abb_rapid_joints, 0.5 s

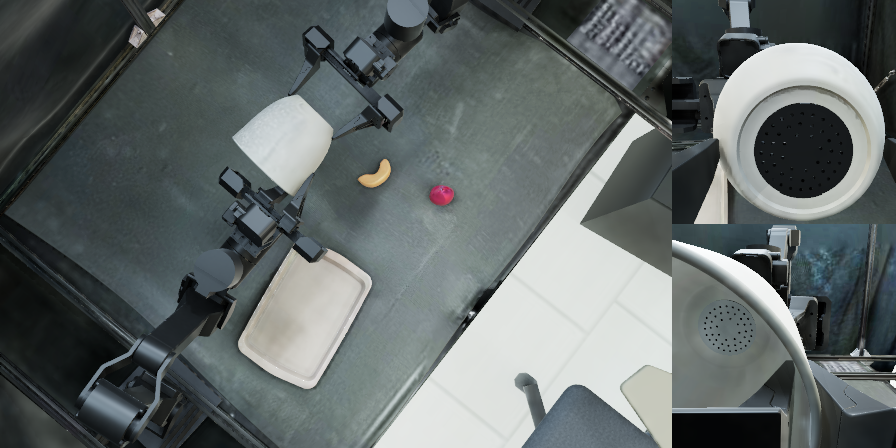R joints 11 93 26 74 10 -2, -26 -48 217, 4 99 12, 100 -4 2, 4. L joints -14 90 32 59 -5 0, -72 35 224, -12 -99 3, -99 12 0, 83. Camera 133 -168 1410, -7 8 -99, 78 63 0
T_ROB_R: MoveAbsJ [11.3,93.3,26.3,74.0,9.7,-2.4], vmax, fine, tool0;
T_ROB_R: g_MoveTo 3.5;
T_ROB_L: MoveAbsJ [-14.1,90.0,32.2,59.4,-4.5,0.2], vmax, fine, tool0;
T_ROB_L: g_MoveTo 83.1;

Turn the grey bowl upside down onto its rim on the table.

T_ROB_R: MoveAbsJ [11.6,93.4,26.3,74.2,10.1,-2.4], vmax, fine, tool0;
T_ROB_R: g_MoveTo 28.9;
T_ROB_L: g_MoveTo 74.2;
